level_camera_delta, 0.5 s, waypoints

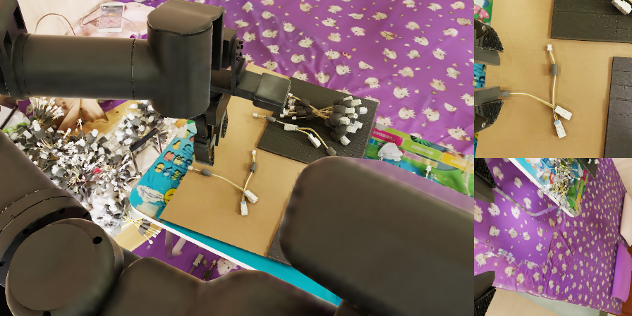R 571 564 85, 1 60 80, 100 3 -4, 82. L -42 664 524, 1 100 5, -30 5 -95, 28. Camera 722, 0 80 60, 100 0 0

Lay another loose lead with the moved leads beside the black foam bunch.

L485502481494497502501
